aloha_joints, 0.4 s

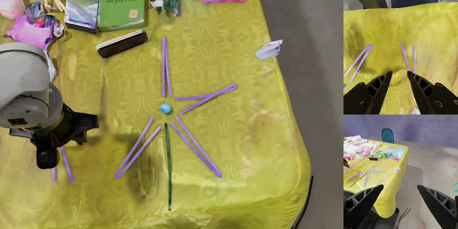R joints -132 -62 167 -129 18 50 78, 253 -413 270, 75 30 -60, 37 -93 0, 82. L joints -18 -46 47 -107 20 -27 -47, 364 179 50, 0 -1 -100, 2 100 -1, 36. Camera 104 12 792, 36 -4 -93, -12 -99 0
[-0.312, -0.809, 0.820, -1.861, 0.344, -0.473, -0.819, 0.44, -2.301, -1.074, 2.915, -2.249, 0.321, 0.878, 1.354, 1.00]

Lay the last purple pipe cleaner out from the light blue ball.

[-0.293, -0.751, 0.854, -1.812, 0.318, -0.427, -0.817, 0.44, -2.301, -1.074, 2.915, -2.249, 0.321, 0.878, 1.354, 1.00]
